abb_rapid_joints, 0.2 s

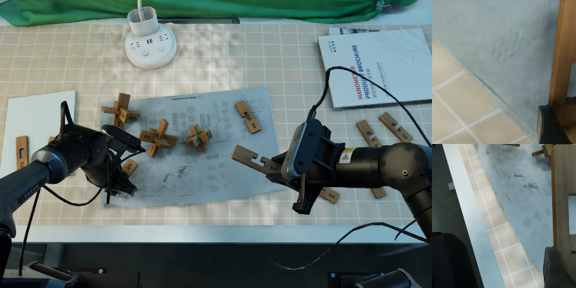R joints 19 61 -51 40 61 -65, 191 -101 240, 21 66 -72, 95 -32 -2, 25. L joints -20 87 -41 0 50 13, 216 229 40, -4 1 -100, -50 -87 1, 25. Camera -21 -4 855, 38 1 -92, 2 -100 0
T_ROB_R: MoveAbsJ [19.2,61.2,-51.2,39.6,61.3,-64.7], vmax, fine, tool0;
T_ROB_R: g_MoveTo 24.7;
T_ROB_L: MoveAbsJ [-20.3,86.9,-41.3,0.0,49.6,12.8], vmax, fine, tool0;
T_ROB_L: g_MoveTo 24.6;

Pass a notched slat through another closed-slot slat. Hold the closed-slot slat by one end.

T_ROB_R: g_MoveTo 0.0;
T_ROB_L: MoveAbsJ [-20.4,87.6,-40.8,0.2,48.3,12.6], vmax, fine, tool0;
T_ROB_L: g_MoveTo 0.0;
